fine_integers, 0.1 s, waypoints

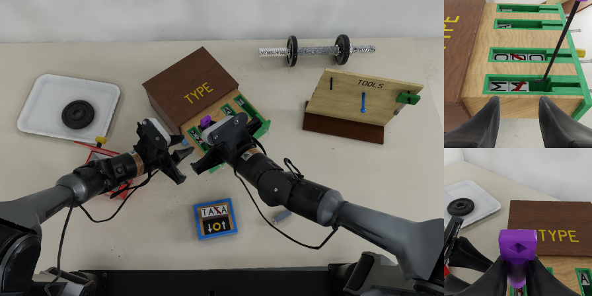R 306 14 238, 72 56 -42, 61 -79 -1, 16. L 313 75 132, 51 -68 -53, -80 -60 1, 34. Camera -1 -4 865, 38 -2 -92, -3 -100 1
30567,1443,23797,-22533,-7687,-14436,1563,31349,7512,13237,21692,-10745,11931,3360

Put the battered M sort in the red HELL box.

30627,1387,23775,-22528,-7692,-14435,0,32413,6746,13818,21364,-10593,12273,3474
